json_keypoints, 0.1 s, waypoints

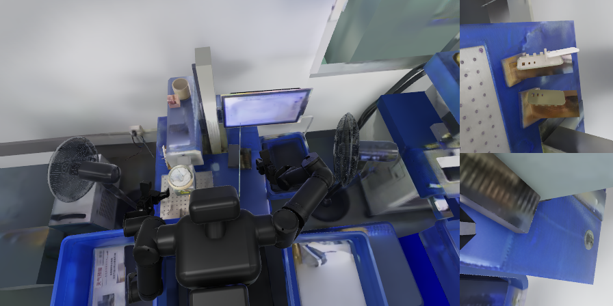R 485 -251 36, 73 24 -64, 31 -95 0, 0. L 361 319 104, 79 -24 -57, -28 -96 2, 107. Camera -145 -48 1384, 46 -3 -89, -10 -100 -2
{"right": {"points": [397.7, -279.5, 113.3, 481.8, -241.3, 36.1, 488.1, -260.3, 36.1]}, "left": {"points": [266.4, 347.2, 173.0, 343.1, 258.1, 105.3, 378.2, 379.7, 103.4]}}

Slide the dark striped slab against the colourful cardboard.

{"right": {"points": [389.7, -283.9, 120.3, 467.3, -226.4, 43.0, 486.0, -283.4, 42.6]}}
